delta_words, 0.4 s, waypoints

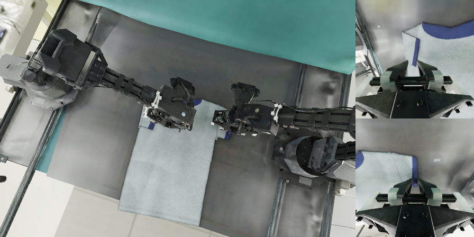R 201 782 147, 9 100 0, 96 -9 -28, 12. L -68 753 180, -48 86 20, 84 51 -18, 27. Camera 804, 1 97 23, 100 -1 0

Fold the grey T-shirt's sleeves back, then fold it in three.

R left 2 up 4 tipaway 0 close 12 L left 1 up 31 near 15 tipnear 2 ccw 1 tipright 3 open 5
